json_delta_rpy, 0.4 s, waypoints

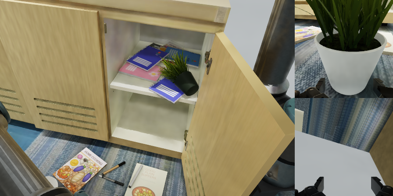R 364 -852 870, 47 -2 -88, 2 100 -1, 88. L -28 26 19, 88 -9 -47, -10 -99 0, 88. Camera -326 -4 1006, 77 -13 -63, -11 -99 6

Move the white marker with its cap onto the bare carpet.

{"left": {"position": {"x": -59.6, "y": 6.9, "z": 70.0}, "rotation": {"roll": -0.1, "pitch": 0.0, "yaw": 0.0}}}
